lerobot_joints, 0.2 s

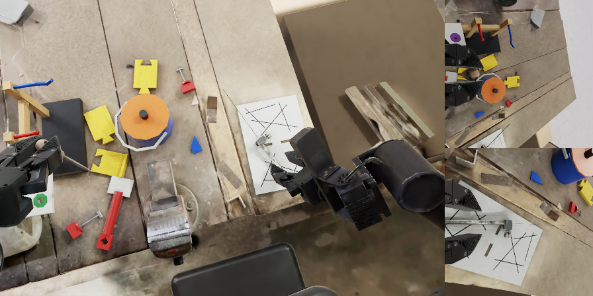R joints -3 -51 9 -141 -110 67 -65, 339 -162 65, 50 22 -84, 39 -92 0, 37. L joints -100 80 -62 -124 160 62 67, 411 238 350, 60 -22 -77, -33 -94 0, 19. Camera 206 16 890, 24 -6 -97, -26 -97 0
{"right_j1.pos": -3.1, "right_j2.pos": -50.7, "right_j3.pos": 9.4, "right_j4.pos": -140.5, "right_j5.pos": -110.2, "right_j6.pos": 67.3, "right_j7.pos": -65.1, "right_grip.pos": 36, "left_j1.pos": -99.9, "left_j2.pos": 80.3, "left_j3.pos": -62.4, "left_j4.pos": -123.6, "left_j5.pos": 160.2, "left_j6.pos": 62.1, "left_j7.pos": 66.9, "left_grip.pos": 19}

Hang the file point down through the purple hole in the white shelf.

{"right_j1.pos": -3.1, "right_j2.pos": -50.7, "right_j3.pos": 9.4, "right_j4.pos": -140.5, "right_j5.pos": -110.2, "right_j6.pos": 67.3, "right_j7.pos": -65.1, "right_grip.pos": 34, "left_j1.pos": -100.1, "left_j2.pos": 81.3, "left_j3.pos": -61.9, "left_j4.pos": -120.2, "left_j5.pos": 158.8, "left_j6.pos": 64.9, "left_j7.pos": 65.7, "left_grip.pos": 1}
